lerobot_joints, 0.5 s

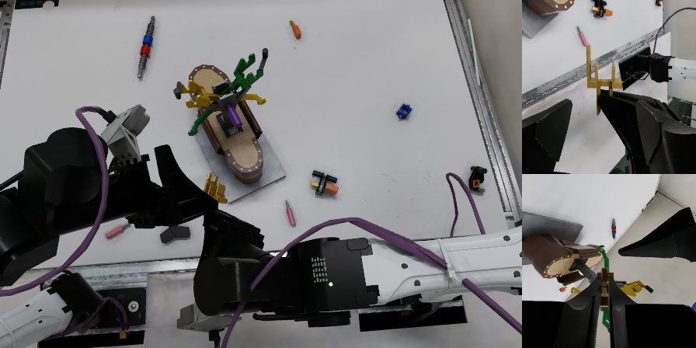R joints 90 76 65 -34 28 -80, 110 45 228, 47 62 -63, 16 65 75, 7. L joints -47 52 59 -45 12 -52, 130 67 252, 36 -71 -60, -20 -69 70, 71. Camera -30 -28 804, 33 -1 -94, -7 -100 -1
{"right_j1.pos": 90.1, "right_j2.pos": 76.5, "right_j3.pos": 64.8, "right_j4.pos": -34.3, "right_j5.pos": 28.2, "right_j6.pos": -79.6, "right_grip.pos": 8, "left_j1.pos": -47.4, "left_j2.pos": 52.1, "left_j3.pos": 58.8, "left_j4.pos": -44.9, "left_j5.pos": 12.4, "left_j6.pos": -51.6, "left_grip.pos": 83}

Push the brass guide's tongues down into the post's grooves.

{"right_j1.pos": 90.2, "right_j2.pos": 76.4, "right_j3.pos": 64.4, "right_j4.pos": -35.4, "right_j5.pos": 27.9, "right_j6.pos": -79.9, "right_grip.pos": 0, "left_j1.pos": -46.5, "left_j2.pos": 51.4, "left_j3.pos": 61.0, "left_j4.pos": -48.0, "left_j5.pos": 13.6, "left_j6.pos": -50.3, "left_grip.pos": 83}
